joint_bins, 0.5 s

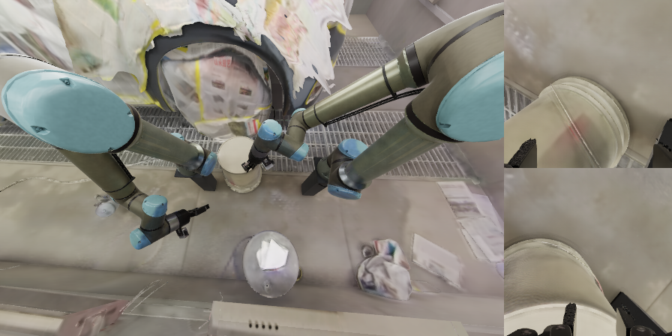R joints 162 -88 140 -157 -83 34, -32 51 464, -5 29 -96, -63 73 25, 34. L joints 246 -71 142 -121 -80 137, -231 306 347, 50 -40 -76, -13 84 -53, 88. Camera -352 5 1147, 43 4 -90, 5 -100 -2

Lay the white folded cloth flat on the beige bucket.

139 119 133 133 124 144 98 126 128 125 131 127 132 255
